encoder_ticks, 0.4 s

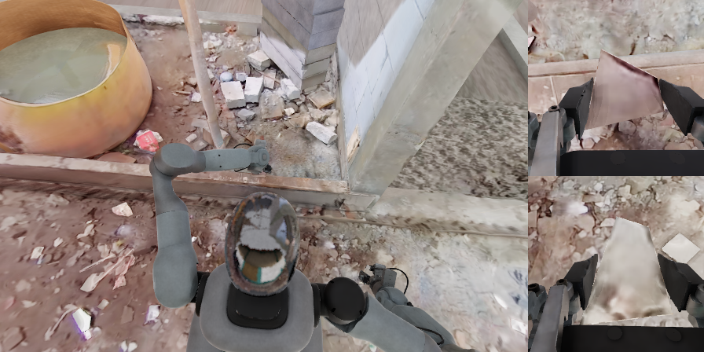R joints -153 28 65 117 76 -5 14, 200 -484 266, 50 -7 -86, -15 -99 0, 56. L joints -44 -73 97 -81 -157 18 -45, 619 53 400, 37 -2 -93, -8 -100 -1, 62. Camera -102 -3 1540, 52 3 -85, 9 -100 2
307,2364,2789,3384,2907,1988,2209,56,1545,1221,3150,1128,257,2255,1532,62

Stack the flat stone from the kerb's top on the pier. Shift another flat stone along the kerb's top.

348,2431,2718,3193,2856,2059,2039,16,1623,1181,3039,1178,239,2196,1401,20
